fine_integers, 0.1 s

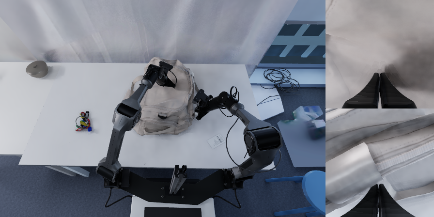R 338 -130 105, 24 45 -86, 86 -51 -3, 0. L 509 45 118, 38 -21 -90, -51 -86 -2, 0. Camera -148 43 945, 51 1 -86, 1 -100 -1
33767,-13018,10477,-24213,-13658,-6504,0,50949,4542,11781,28587,-7912,6630,0

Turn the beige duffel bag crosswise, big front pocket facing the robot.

32485,-10143,10492,-24381,-13586,-6609,0,50479,3963,11485,28523,-7943,6332,0
